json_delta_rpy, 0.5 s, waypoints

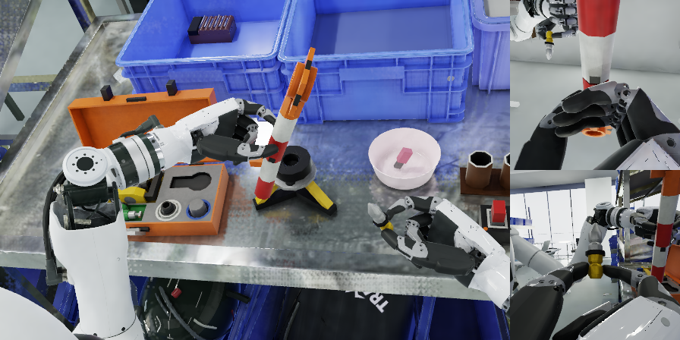R 372 -189 204, -2 97 25, 100 4 -5, 12, tips 14 107 190, 12 151 198, -3 112 149, -21 118 147, -39 122 154. L 490 -61 239, -19 -97 14, 98 -20 -4, 23, tips 74 111 180, 67 161 185, 66 116 142, 83 113 134, 100 129 128. Camera 3 -176 721, 66 21 -72, 10 -98 -19

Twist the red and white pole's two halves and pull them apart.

{"right": {"position": {"x": 72.8, "y": 91.0, "z": -61.2}, "rotation": {"roll": 6.7, "pitch": -0.2, "yaw": 2.6}, "grip": 0.00, "thumb": {"thumb_x": 0.0, "thumb_y": -0.4, "thumb_z": 0.1}}, "left": {"position": {"x": -6.2, "y": 14.0, "z": 67.3}, "rotation": {"roll": -31.7, "pitch": 3.3, "yaw": -1.2}, "grip": 0.00, "thumb": {"thumb_x": 0.0, "thumb_y": -0.1, "thumb_z": 0.0}}}
